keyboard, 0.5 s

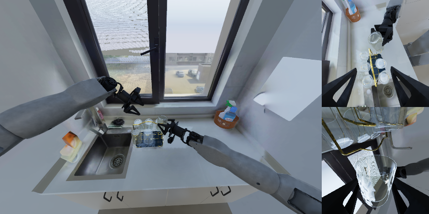R 10 426 422, -82 -3 57, -54 -29 -79, 67. L -125 330 446, 69 72 -2, -13 10 -99, 84. Base. Camera 674, 0 58 82, 100 0 0

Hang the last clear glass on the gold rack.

R> a9 f14 s3 i12 l7 x10
